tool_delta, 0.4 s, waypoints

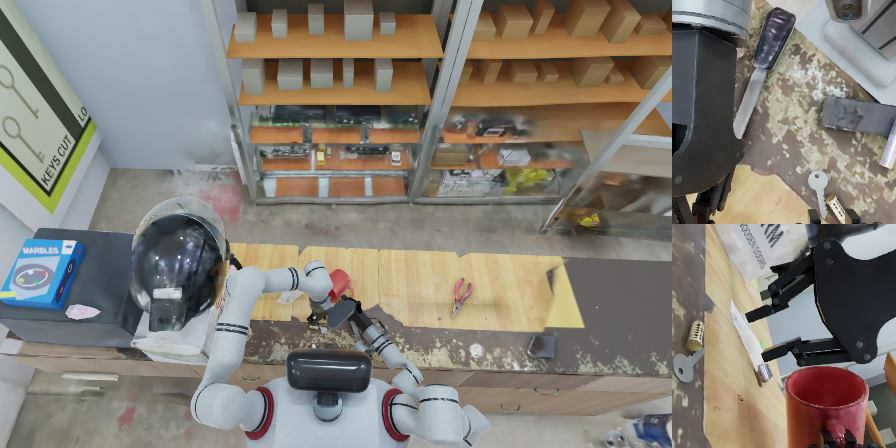R 42 1259 530, -59 10 80, 21 -94 27, 10. L -37 1274 463, 1 100 0, -75 0 -66, 24. Camera 1342, 1 83 55, 100 -1 0

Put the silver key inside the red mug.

R500500500500500500490 L512499522500500500501
